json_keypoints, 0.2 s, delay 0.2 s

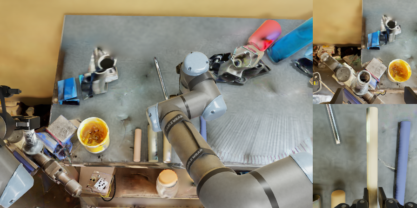R 574 -152 84, 0 1 -100, 4 -100 -1, 18. L 377 317 421, 48 2 -88, 2 -100 -1, 88. Camera -7 -52 1349, 43 1 -90, 2 -100 0
{"right": {"points": [573.6, -152.8, 204.3, 573.1, -133.2, 84.4, 574.8, -171.1, 84.2]}, "left": {"points": [319.5, 314.9, 526.4, 378.5, 263.3, 420.8, 376.4, 370.9, 421.9]}}

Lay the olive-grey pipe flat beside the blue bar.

{"right": {"points": [527.6, -169.8, 143.6, 527.0, -159.9, 23.6, 526.9, -180.3, 23.6]}}
